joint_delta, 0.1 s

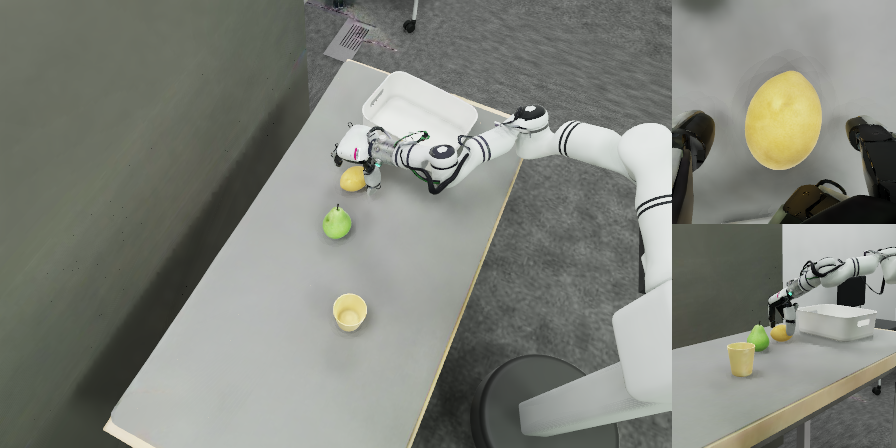R joints 50 -49 -149 75 -4 -60 72, 543 32 50, 2 -6 -100, 95 -30 4, 94, tips 36 7 152, 34 129 162, 7 68 91, -12 70 87, -32 71 81. Camera 283 697 1111, 20 -43 -88, -90 -45 1

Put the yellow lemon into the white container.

R485491501491475501523500
